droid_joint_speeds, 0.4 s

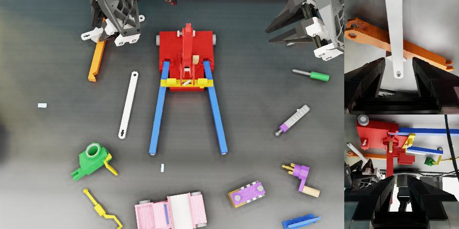R joints -52 -12 44 58 56 75, 182 -173 148, -17 72 -67, -97 -24 0, 16. L joints 35 33 -2 8 85 4, 243 162 35, -17 44 -88, -88 -47 -6, 34. Camera -149 -10 780, 27 2 -96, 3 -100 -1

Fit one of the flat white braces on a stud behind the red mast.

[0.00, 0.00, 0.00, 0.00, 0.00, 0.00, 0.71, 0.00, 0.00, 0.00, 0.00, 0.00, 0.00, 0.46]
